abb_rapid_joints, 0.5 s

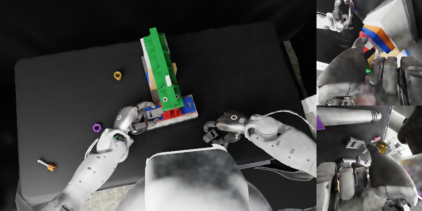R joints 32 -63 21 92 -113 -8 24, 286 -178 46, -23 45 -86, -89 -45 0, 39, tips -47 -72 197, -43 -120 197, -23 -78 94, -2 -80 88, 17 -86 79. L joints 24 -38 33 83 -91 -22 11, 399 37 80, 11 -86 -51, 99 13 -1, 40, tips -54 72 192, -53 122 192, -27 82 91, -7 83 86, 12 89 76. Camera 188 52 1101, 23 -3 -97, -13 -99 0
T_ROB_R: MoveAbsJ [31.6,-62.9,21.4,92.3,-113.4,-7.7,24.2], vmax, fine, tool0;
T_ROB_R: g_MoveTo 39.4;
T_ROB_R: Set_thumb [-46.7,-71.7,197.5];
T_ROB_R: Set_index [-42.8,-120.4,197.5];
T_ROB_R: Set_middle [-22.5,-78.5,94.1];
T_ROB_R: Set_ring [-2.3,-79.9,88.3];
T_ROB_R: Set_little [16.7,-85.6,78.7];
T_ROB_L: MoveAbsJ [23.7,-38.0,33.4,82.6,-90.8,-22.3,11.3], vmax, fine, tool0;
T_ROB_L: g_MoveTo 40.0;
T_ROB_L: Set_thumb [-54.4,71.6,191.5];
T_ROB_L: Set_index [-53.3,122.2,192.5];
T_ROB_L: Set_middle [-27.3,81.8,90.8];
T_ROB_L: Set_ring [-7.3,83.2,86.1];
T_ROB_L: Set_little [12.1,88.6,76.0];

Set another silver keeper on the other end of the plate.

T_ROB_R: MoveAbsJ [31.2,-59.3,20.6,87.0,-114.6,-9.5,25.6], vmax, fine, tool0;
T_ROB_R: g_MoveTo 49.9;
T_ROB_R: Set_thumb [-48.5,-67.9,198.1];
T_ROB_R: Set_index [-44.4,-125.0,198.3];
T_ROB_R: Set_middle [-22.5,-78.4,94.2];
T_ROB_R: Set_ring [-2.3,-79.9,88.4];
T_ROB_L: g_MoveTo 42.8;
T_ROB_L: Set_thumb [-54.3,71.9,191.5];
T_ROB_L: Set_index [-53.2,121.9,192.4];
